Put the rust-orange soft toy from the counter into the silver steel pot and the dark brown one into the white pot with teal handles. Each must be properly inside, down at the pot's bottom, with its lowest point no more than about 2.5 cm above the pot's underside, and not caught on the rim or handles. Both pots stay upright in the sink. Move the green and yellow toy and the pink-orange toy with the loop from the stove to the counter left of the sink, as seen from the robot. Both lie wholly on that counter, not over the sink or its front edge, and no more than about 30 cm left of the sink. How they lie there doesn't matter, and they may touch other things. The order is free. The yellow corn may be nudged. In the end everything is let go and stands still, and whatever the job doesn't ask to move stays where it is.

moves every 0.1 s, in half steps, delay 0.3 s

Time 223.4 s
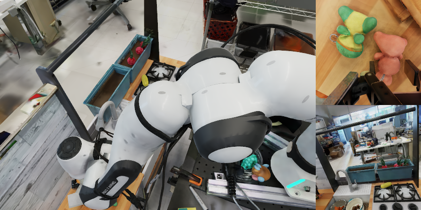C552 R440721318500600500404500473055e527577314

R516406496500500498513
R525400494
R537402491
R546410486
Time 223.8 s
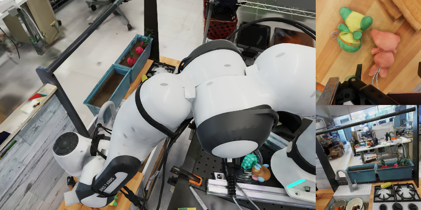C552 R439712318499600499404499474090e529570314

R550424485
R550438485
R543454491
R533466494
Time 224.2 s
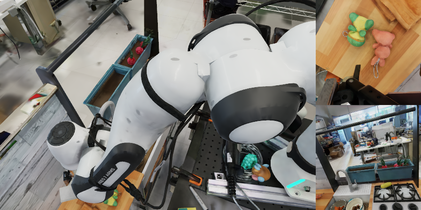C552 R441700316499600499404499474090e532559314

R520480499
R509490502
R501496504
R497498505
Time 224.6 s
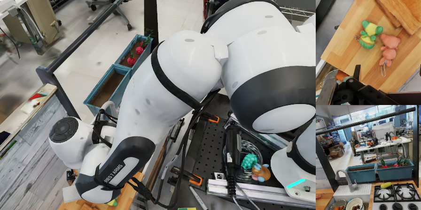C552 R448693314501600498404500473090e536551313

R495500503
R492498502
R492498502
R494500500
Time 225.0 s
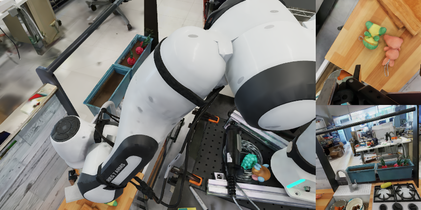C552 R449692314501600499404501473090e536549312

R494500501
R494500501
R496502501
hold
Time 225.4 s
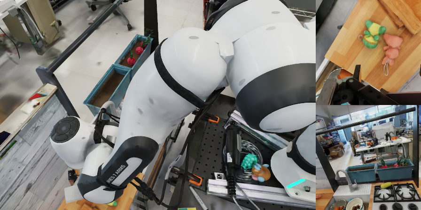C552 R448692314501600499404501473090e536549312

hold
hold
hold
hold
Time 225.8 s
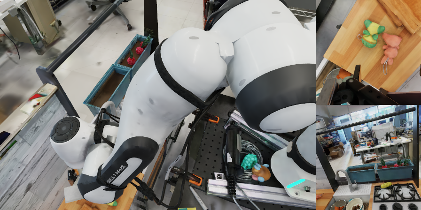C552 R448692314500600500404500473090e536549312

hold
hold
hold
hold
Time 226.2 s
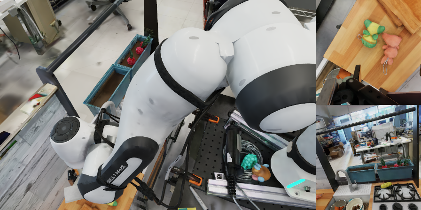C552 R448692314500600500404500473090e536549312

hold
hold
hold
hold
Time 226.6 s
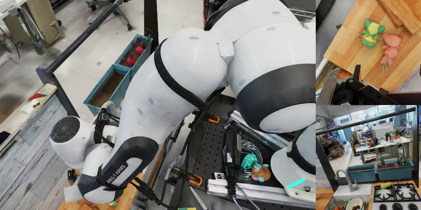C552 R448692314500600500404500473090e536549312

done
